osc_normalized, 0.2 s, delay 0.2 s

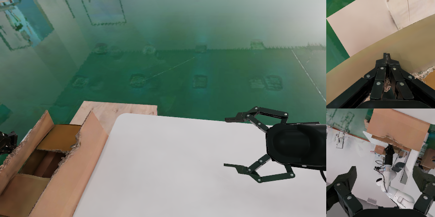R 433 -10 354, 7 92 -38, -94 -7 -34, 94. L 360 732 162, 18 35 -92, 90 -45 1, 0. Camera 229 39 700, 61 24 -76, 25 -96 -11

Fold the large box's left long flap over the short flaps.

[0.000, 0.000, 0.000, 0.000, 0.000, 0.000, -1.00, 0.010, -0.141, -0.106, -0.055, 0.034, -0.006, 1.00]
